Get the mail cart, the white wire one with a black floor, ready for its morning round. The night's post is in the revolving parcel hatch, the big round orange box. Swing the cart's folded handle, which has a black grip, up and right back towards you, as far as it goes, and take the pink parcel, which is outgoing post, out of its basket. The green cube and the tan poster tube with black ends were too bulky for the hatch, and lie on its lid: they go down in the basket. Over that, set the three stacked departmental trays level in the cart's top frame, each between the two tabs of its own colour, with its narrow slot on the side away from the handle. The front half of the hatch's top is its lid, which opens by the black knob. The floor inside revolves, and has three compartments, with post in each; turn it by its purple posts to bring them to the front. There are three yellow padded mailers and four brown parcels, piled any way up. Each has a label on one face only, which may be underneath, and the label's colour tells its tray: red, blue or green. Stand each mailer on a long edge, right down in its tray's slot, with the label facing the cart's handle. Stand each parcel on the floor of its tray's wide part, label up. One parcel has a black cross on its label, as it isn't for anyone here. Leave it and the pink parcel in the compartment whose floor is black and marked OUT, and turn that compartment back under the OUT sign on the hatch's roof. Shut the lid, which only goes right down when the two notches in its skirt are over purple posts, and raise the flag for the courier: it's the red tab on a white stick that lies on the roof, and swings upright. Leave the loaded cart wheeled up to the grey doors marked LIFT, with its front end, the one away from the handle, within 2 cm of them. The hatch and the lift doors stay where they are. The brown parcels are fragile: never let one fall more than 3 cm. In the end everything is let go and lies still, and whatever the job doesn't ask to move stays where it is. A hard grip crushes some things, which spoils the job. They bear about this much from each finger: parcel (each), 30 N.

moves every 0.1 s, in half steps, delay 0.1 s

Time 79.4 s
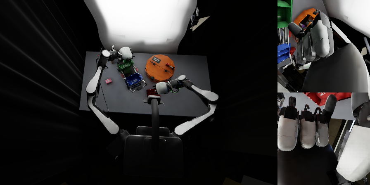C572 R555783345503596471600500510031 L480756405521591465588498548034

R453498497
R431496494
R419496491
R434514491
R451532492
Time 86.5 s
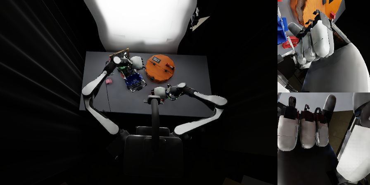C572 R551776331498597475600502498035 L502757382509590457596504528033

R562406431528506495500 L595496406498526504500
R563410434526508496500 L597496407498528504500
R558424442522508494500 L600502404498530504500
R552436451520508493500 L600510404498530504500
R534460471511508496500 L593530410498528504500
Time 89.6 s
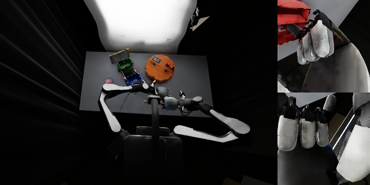C572 R564753313500600499600500496035 L551791337497588453600500495030

L502500496498500499540
L500500496500500500538
L499502497500500500526
L499502497500500500516
L498502499500500500516
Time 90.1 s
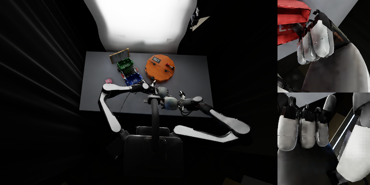C572 R564753313500600499600500496035 L551791336498588452600500496058

L498502499500500500516
L498502499500500500516
L498502499500500500516
L498500499500500500516
L498502499500500500516
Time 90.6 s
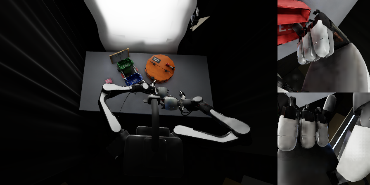C572 R564753313500600499600500496035 L551791336498588452600500495058

R497494527508522501500 L501500498500500500516
R492486553515542505500 L501502498500500500516
R489480576517560507500 L500500500500500500516
R482476588514568513500 L498500499498500499516
R476474605505568518500 L500500500500500500516
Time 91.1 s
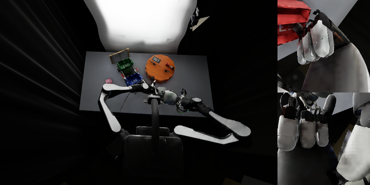C572 R564749327498599510593505464035 L551791336498588453600499496058

R468476608495562522500 L500502500499500502516
R459474624487554520500 L500500500500500500516
R460478629475548518500 L500500500500500500516
R460484622459536509500 L501480498500500500516
R461488612451526503500 L500460500500500500516
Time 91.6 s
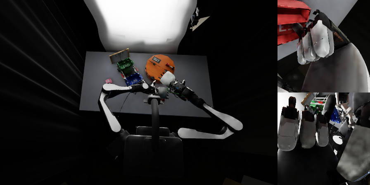C572 R561745354489599501560508420035 L551791336498588452600500496058

R461490596451518498500 L507430499502504501516
R465492585453514497500 L513406506506502502516
R468494573455514498500 L517382507510504502516
R472494564458514497500 L516370503511506505516
R475496557460516498500 L496380520512502503516
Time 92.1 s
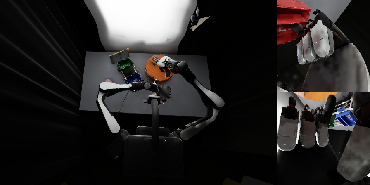C572 R556743373486592463545473415035 L552773332494585448600504497058

R478496551462518501500 L474396539512496503516
R480498546465520505500 L433430569506482501516
R482498542467522505500 L405456594507476499516
R484500526480512502500 L385478605503468499516
R486502512492504499500 L380488607501468498515
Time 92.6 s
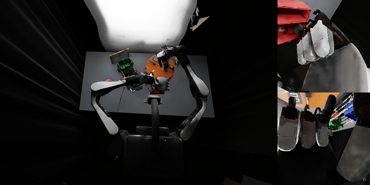C572 R554742384475577442532450420035 L541755344497588452600506505058

R487502499 L382490606500468496515
R492502499 L383492604498466495515
R498502499 L384492602500466496515
L382494602500466496515
R496502498 L385494599500468496515
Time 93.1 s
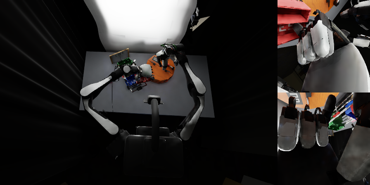C572 R553742385475576440532448421035 L514754368511589455596503529058

L387496595498470495515
L404510576499476493515
L421524557499482493515
L454536530497490497515
L484540513497494497515
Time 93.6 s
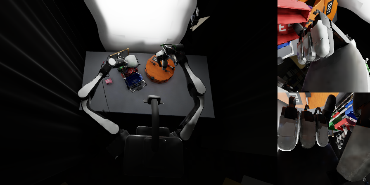C572 R553743385475576440532448421035 L489759387521589459588501547058

L506524502497500497515
L511504500497500497515
L507492503502500496515
L505490504502498496515
L502490505501498498515
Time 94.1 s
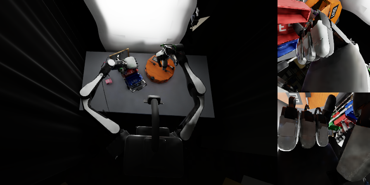C572 R553743385475576440532448421035 L489764387521588457589502546058

L500492504501498498515
L503494503503500499515
L502496501501500498515
L499498502501498498515
L499498502500500500515
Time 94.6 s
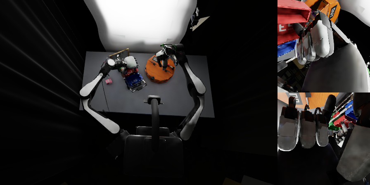C572 R553743385475576440532448421035 L489764387522588457588501547059

L500500500500500500515
L502500501500500500515
L503500499500500500515
L500500500500500500515
L500508500499498497515
L502514501499498497515
L503520499499498497515
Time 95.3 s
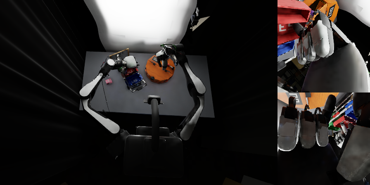C572 R553743385475576440532448421035 L490763388524588458588499548059

L501524498498498499515
L501520498498498499515
L501516498500500500515
L501510498498500499515
L501506498498498499515
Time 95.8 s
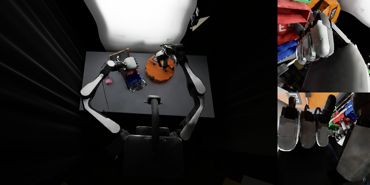C572 R553743385475576440532448421035 L490767388525587458588498548059

L500502500500498500515
L500502500500500500515
L500502500499500502515
L500502500499500502515
L501502498500500500515
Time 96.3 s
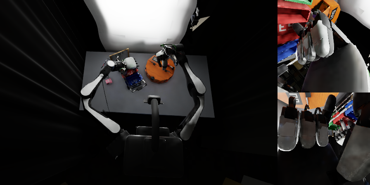C572 R553743385475576440532448421035 L489768388525587458587499549059

L500500500500500500515
L500500500500500500515
L500500500500500500515
L500500500500500500469
L499500502500500500469
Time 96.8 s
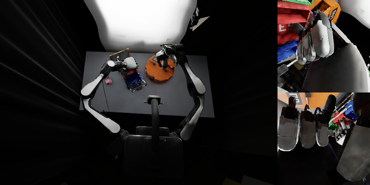C572 R553743385475576440532448421035 L489768388525587458587499549057

L500500500500500500477
L501500498500500500491
hold
L500500500
hold
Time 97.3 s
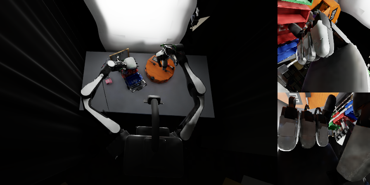C572 R553743385475576440532448421035 L490768388525587458587499549034

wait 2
R501506498513500499500 L500484500
R501510494527502498500 L500468500
R501512487537502501500 L499450502
R509514484540502504500 L497442501504500500500
R511518481544502510507 L496456494520490493500
R510522478548504514507 L497474488534478486500
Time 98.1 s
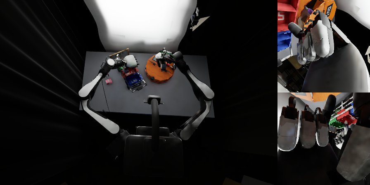C572 R551745384472588461529469409035 L490759388526588461587496550034

R510528472549496523510 L494488463524466489500
R511532465546486529509 L493492445509460493500
R515534465533474530513 L497490431499460506500
R518538464525458524511 L502496414487458516500
R514534473508452523514 L504494421484474528500
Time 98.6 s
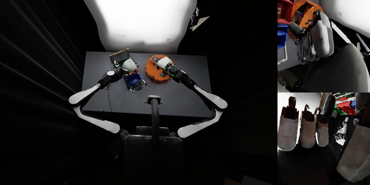C572 R549752378453587489541510409040 L490756379532594485571487569034

R513532480497446518512 L509492428475486528500
R516532489488444508513 L513496425459500530500
R505528493481446505511 L514498428453514534500
R497522501476454496509 L520498434450528531500
R491518505471460492507 L518496443450538526500
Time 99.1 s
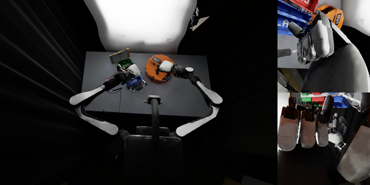C572 R552759372454578458574508433051 L490754364501594465570524567034

R480522511485474495505 L515496450450540520500
R470530513496486500505 L513496455452542514500
R479522504497494501505 L512496472471526507500
R489512500497496501505 L510498487488506502500
R496502500 L504498500
